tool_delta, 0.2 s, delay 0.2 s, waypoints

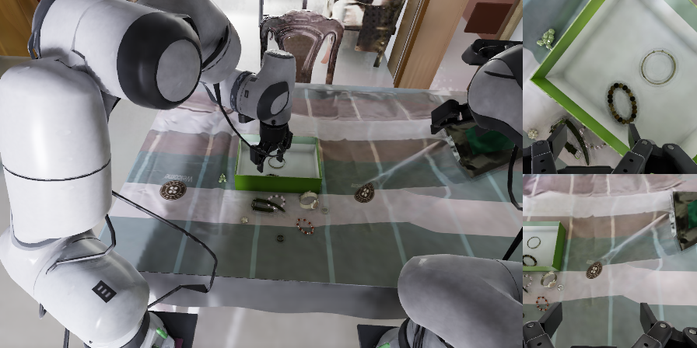R 412 414 536, 0 88 48, 100 2 -4, 88. L 40 692 714, -3 100 -3, 78 4 62, 74. Camera 800, 1 72 70, 100 -2 0

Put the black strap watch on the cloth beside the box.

L472464492495500471501
